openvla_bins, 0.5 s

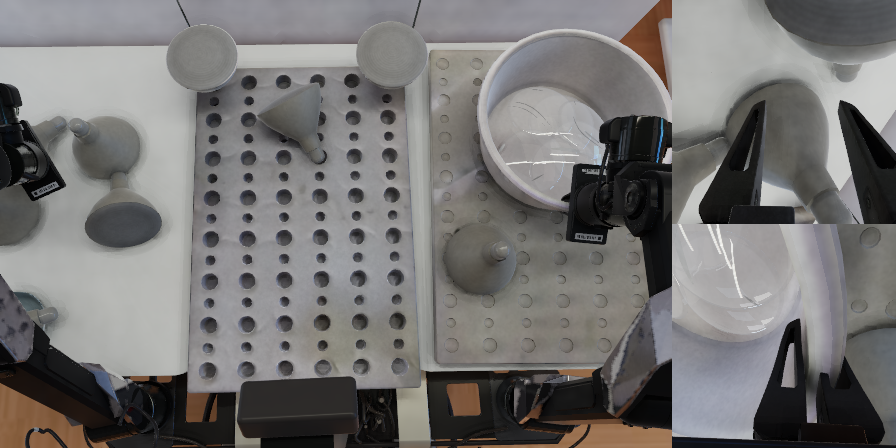R 348 -29 767, 2 -2 100, -10 100 2, 10. L -466 -103 811, -27 -15 95, -40 -88 -25, 47. Camera 868, 1 -20 -98

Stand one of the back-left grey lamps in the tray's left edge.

128 128 127 128 128 129 0 122 114 142 127 140 108 121
